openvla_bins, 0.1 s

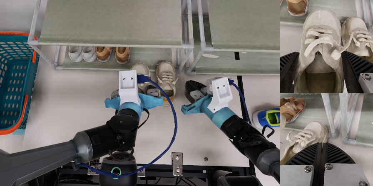R 166 -26 645, -41 -58 71, 91 -26 31, 0. L -7 -10 636, 13 -39 91, 99 -3 -15, 64. Camera 846, 0 -29 -96

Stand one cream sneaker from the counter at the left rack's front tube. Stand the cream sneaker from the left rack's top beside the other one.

128 128 128 128 128 128 0 128 125 135 127 128 128 63
